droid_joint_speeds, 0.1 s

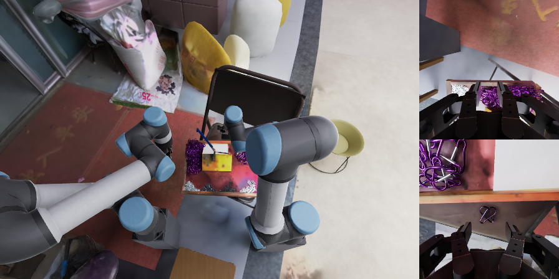R joints -165 -72 127 -161 -95 -163, 474 -61 56, 29 -1 -96, 4 100 0, 52. L joints -223 -119 140 -111 -90 -134, 281 229 172, 0 0 -100, 100 2 0, 26. Camera -176 13 1062, 52 3 -86, 2 -100 -2

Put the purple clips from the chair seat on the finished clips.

[0.00, 0.01, -0.01, 0.00, 0.00, 0.00, 0.38, 0.00, 0.00, 0.00, 0.00, 0.00, 0.00, 0.70]
